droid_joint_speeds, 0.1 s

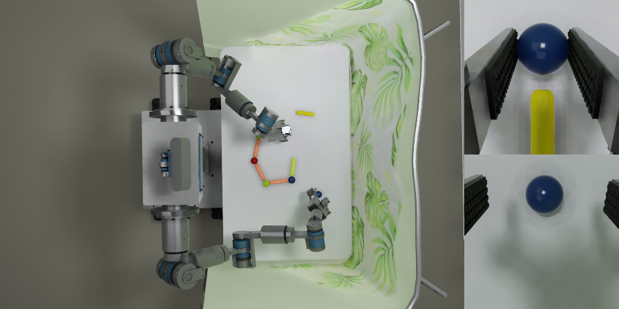R joints 145 -94 -92 -61 10 98 -29, 602 -170 69, 28 21 -94, 59 -80 0, 74. L joints 48 93 126 92 -4 -108 136, 465 131 45, 44 6 -90, 14 -99 0, 33. Camera 163 26 1991, 2 0 -100, 100 -2 2

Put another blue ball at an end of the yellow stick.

[0.00, 0.00, 0.00, 0.00, 0.00, 0.00, 0.00, 0.20, 0.03, -0.03, 0.02, -0.05, 0.00, 0.09, -0.01, 0.75]
